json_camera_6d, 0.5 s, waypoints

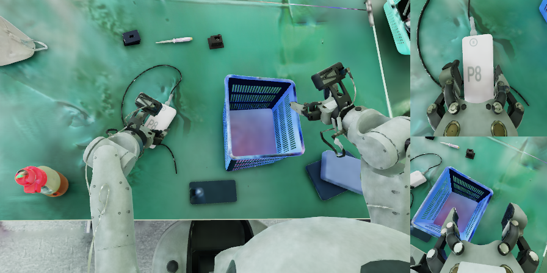R 275 -110 728, -40 -50 77, 87 -46 16, 101. L -155 -36 853, 27 -37 89, 87 49 -6, 71. Camera 853, 10 -26 -96
{"right": {"position": [0.275, -0.110, 0.728], "rotation": [-0.276, -0.733, -0.621, 0.874, -0.461, 0.156], "gripper": 0.101}, "left": {"position": [-0.155, -0.036, 0.853], "rotation": [0.416, -0.787, -0.456, 0.867, 0.494, -0.060], "gripper": 0.071}}

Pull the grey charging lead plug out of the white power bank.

{"right": {"position": [0.133, -0.072, 0.729], "rotation": [-0.617, -0.516, -0.594, 0.507, -0.838, 0.202], "gripper": 0.069}, "left": {"position": [-0.163, -0.018, 0.847], "rotation": [0.697, -0.503, -0.511, 0.484, 0.856, -0.183], "gripper": 0.030}}
